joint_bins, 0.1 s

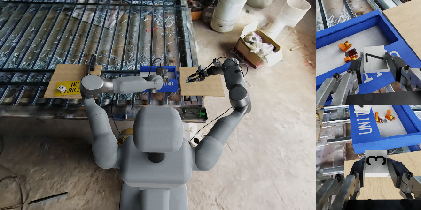R joints 38 51 -101 37 83 10 -82, 647 -245 194, 11 75 -65, 99 -15 0, 38. L joints -41 -68 79 -95 -133 14 -50, 642 -53 197, 67 -22 -71, -33 -94 -1, 38. Camera -197 8 1206, 51 -1 -86, 2 -100 3

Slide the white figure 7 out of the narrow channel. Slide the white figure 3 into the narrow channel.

128 128 128 128 128 128 128 0 132 124 123 130 129 127 122 0
